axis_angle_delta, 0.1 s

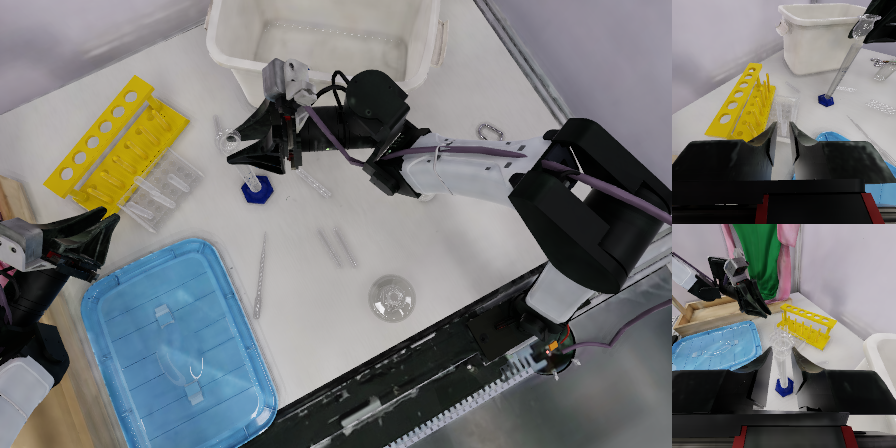R 410 -9 191, 40 92 7, 92 -39 -4, 28. L 435 216 122, 58 -81 -10, -81 -58 2, 23. Camera 141 -27 741, 19 -9 -98, -47 -88 -1

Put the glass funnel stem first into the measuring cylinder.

right position: 0.1 -0.1 -0.9; rotation: -0.10 -0.91 -0.39 1.3; gripper: 1.7
left position: 0.0 0.0 0.0
